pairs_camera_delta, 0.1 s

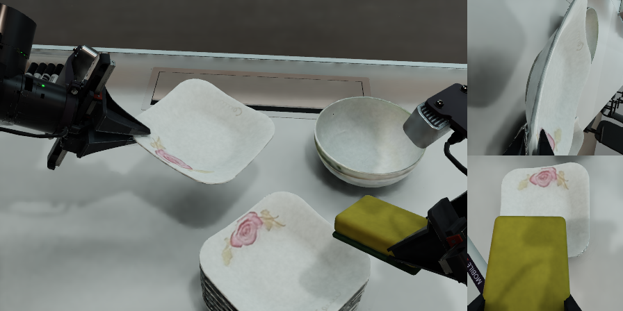R 154 70 439, -55 36 75, 69 -31 65, 47. L -120 -28 653, 81 23 53, 54 -65 -54, 9. Camera 609, 0 -68 -74

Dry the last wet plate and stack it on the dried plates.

R: position x=-6 y=+0 z=+1 rotation rx=-0.5 ry=+1.3 rz=+0.1 grip=-45 | L: position x=+17 y=+0 z=-37 rotation rx=+1.1 ry=+1.2 rz=+4.9 grip=-9
